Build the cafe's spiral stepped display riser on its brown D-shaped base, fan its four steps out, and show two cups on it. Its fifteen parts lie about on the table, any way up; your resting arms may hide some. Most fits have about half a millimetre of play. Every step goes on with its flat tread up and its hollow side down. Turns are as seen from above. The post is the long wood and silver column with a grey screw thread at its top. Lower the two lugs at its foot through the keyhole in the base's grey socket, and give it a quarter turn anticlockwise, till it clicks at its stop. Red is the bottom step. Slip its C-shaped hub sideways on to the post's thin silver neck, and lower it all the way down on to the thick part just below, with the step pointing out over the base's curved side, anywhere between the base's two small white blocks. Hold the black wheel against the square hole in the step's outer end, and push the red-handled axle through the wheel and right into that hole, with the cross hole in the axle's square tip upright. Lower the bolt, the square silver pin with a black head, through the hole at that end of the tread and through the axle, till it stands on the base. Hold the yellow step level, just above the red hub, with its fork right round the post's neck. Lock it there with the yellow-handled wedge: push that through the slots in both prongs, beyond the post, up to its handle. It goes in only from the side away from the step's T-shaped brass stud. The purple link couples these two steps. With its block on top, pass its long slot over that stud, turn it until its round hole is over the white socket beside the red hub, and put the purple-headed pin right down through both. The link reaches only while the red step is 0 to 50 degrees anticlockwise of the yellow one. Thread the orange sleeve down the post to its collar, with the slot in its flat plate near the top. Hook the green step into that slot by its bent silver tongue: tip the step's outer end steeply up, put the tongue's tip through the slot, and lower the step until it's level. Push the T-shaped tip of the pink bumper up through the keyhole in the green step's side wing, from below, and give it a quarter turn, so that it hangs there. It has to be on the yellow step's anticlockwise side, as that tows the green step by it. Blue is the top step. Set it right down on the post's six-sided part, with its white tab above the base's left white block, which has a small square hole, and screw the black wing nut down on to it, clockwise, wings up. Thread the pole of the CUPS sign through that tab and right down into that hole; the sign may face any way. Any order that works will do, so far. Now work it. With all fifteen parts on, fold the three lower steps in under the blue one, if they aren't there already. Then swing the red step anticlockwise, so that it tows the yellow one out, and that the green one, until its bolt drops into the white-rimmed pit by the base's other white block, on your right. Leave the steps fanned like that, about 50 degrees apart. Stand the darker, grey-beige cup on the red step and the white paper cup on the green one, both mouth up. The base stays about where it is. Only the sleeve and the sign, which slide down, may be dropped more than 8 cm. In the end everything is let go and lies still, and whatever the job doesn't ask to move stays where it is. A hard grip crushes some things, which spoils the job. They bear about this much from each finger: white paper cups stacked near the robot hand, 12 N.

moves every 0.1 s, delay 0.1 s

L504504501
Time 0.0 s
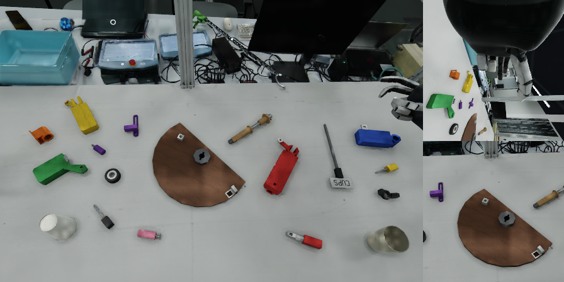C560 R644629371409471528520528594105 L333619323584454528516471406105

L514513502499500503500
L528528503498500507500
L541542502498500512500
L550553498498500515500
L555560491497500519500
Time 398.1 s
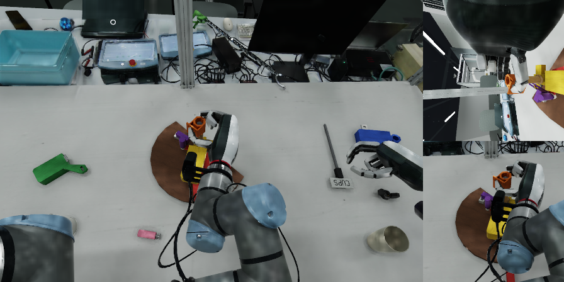C560 R617657326403520510515523596037 L500652351447572545436500423052

L500503500
L500504500
L500503499
L500502499
hold
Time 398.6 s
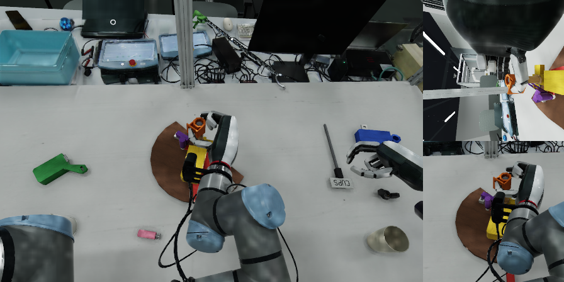C560 R617657326403520510515523596037 L500654351447572545436500423052

hold
hold
L500501500500501499514
L500500500500501499513
L500500500500501499512
hold
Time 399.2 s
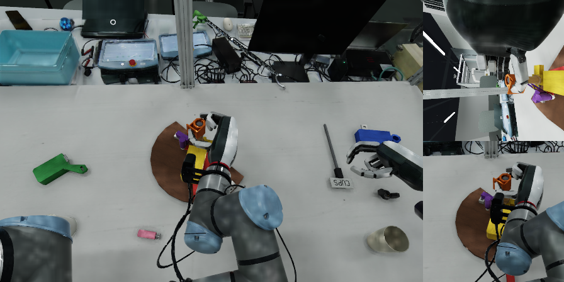C560 R617657326403520510515523596037 L500654351447572545435500424053

hold
hold
L501498500500500500515
L501498499500500500515
L508489493500500500510
L515480488500500500505
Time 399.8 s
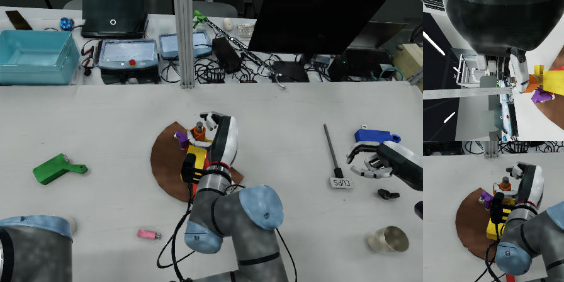C560 R617657326403520510515523596037 L500654351447572545435500424062

L522473483500500500505
L522472482500500500505
L522473482
L521474482
L514483488
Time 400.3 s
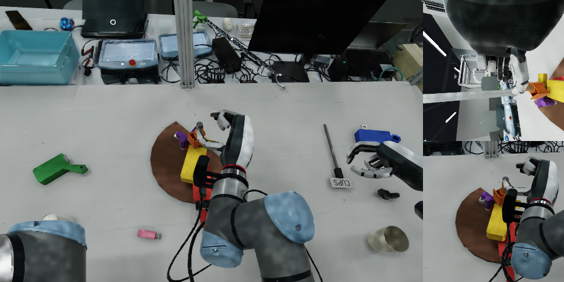C560 R617657326403520510515523596037 L508642344447572545435500424062

L507493494
hold
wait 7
L494493499497496494496
L489486499495493489500
L484480500493490485493
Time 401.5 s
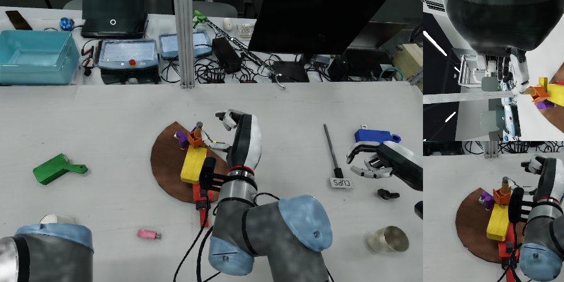C560 R617657326403520510515523596037 L510638341449574543437501422062

L484478502493490486494
L483479501492490486491
L484478501493490486493
L483479501493490485495
L484479501493490485500
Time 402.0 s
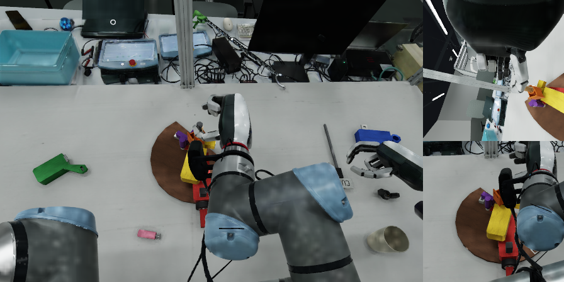C560 R617657326403520510515523596037 L503630341461588526450504413052

L483479501493490485500
L484479501493490486500
L489485501495493491500
L494493501498497496500
L498498501
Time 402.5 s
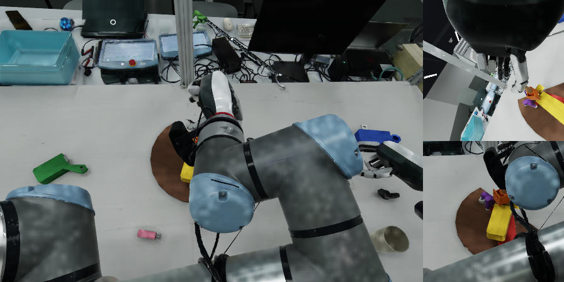C560 R617657326403520510515523596037 L497622341477596513463503407050

L498499502
hold
hold
L495506502
L485520504499499499500
L469539508499498497500
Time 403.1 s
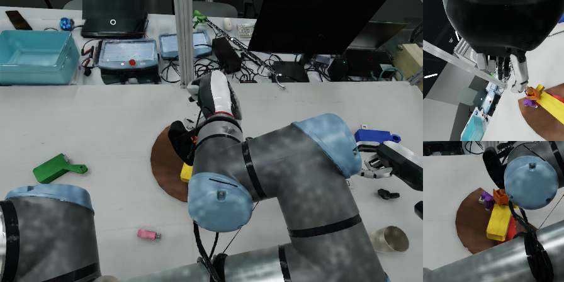C560 R617657326403520510515523596038 L496623341477596513463503407050

L450557511498496496500
L432571512498495495500
L415579511497494494500
L401581508497493493500
L390577504497492493500
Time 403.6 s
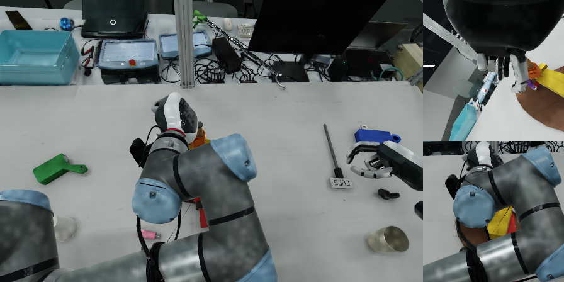C560 R617657326403520510515523596038 L469651346483598508470503405050

L383569498497492493500
L380559493498492493500
L382548487498492493500
L390537483498492493500
L402525480497493494500
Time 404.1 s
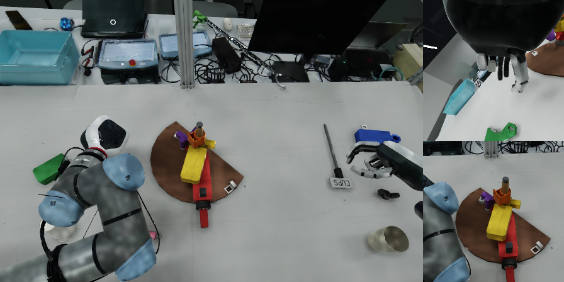C560 R617657326403520510515523596038 L418679343493600503482501402050

L419516481498494495500
L439509484499496496500
L463505490500497497500
L483501495
L496500499
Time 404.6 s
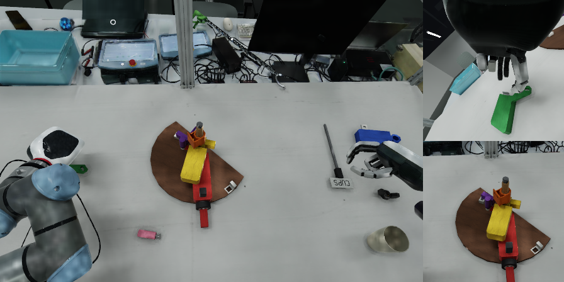C560 R617657326403520510515523596038 L388685336500600500489500401050

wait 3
L500503501
L500506501
L500508500
L500508499
L501508499
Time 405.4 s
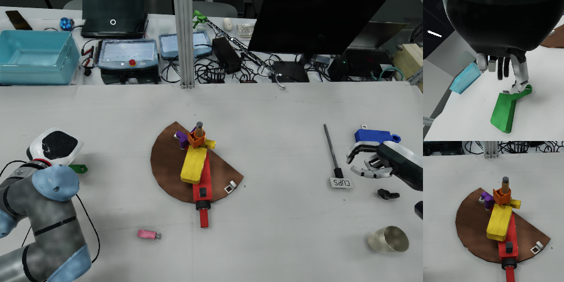C560 R617657326403520510515523596038 L387687336500600500490500401050

L501508499
L501507499
L501507499
L500506500
L501506499
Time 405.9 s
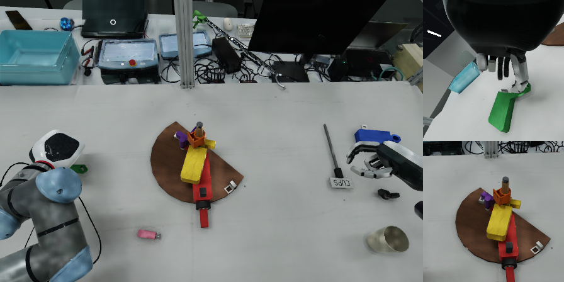C560 R617657326403520510515523596038 L387690336500600500490500401050

L501505499
L501504499
L501504499
L501504499
L501505499
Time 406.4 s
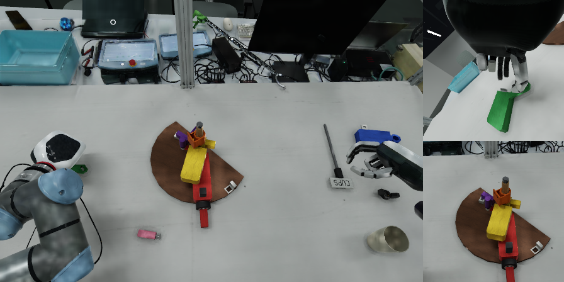C560 R617657326403520510515523596038 L388691336500600500490500401050

L500504499
L500504499
L500504499
L501504499
L501504499
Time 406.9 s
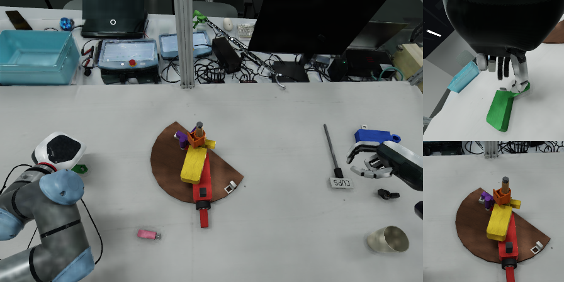C560 R617657326403520510515523596038 L387693337500600500490500401050

L501504499
L501504499
L501503499
L501502499
hold
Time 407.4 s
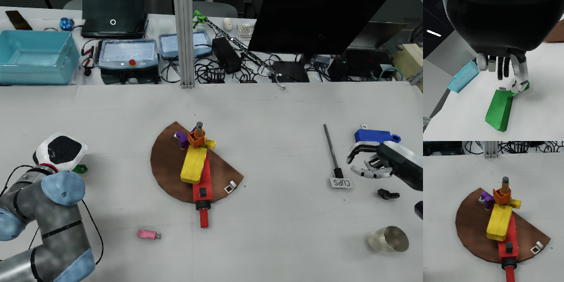C560 R617657326403520510515523596038 L388694336500600500490500401050

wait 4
L500501500
L500502500
L500503500
L500503500
L500503500
L500503500
L500503500
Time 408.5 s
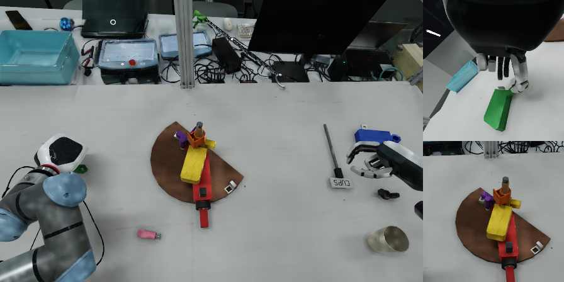C560 R617657326403520510515523596038 L388695336500600500490500401050

L500503500
L500502499
L499502499
L499502499
L500502500
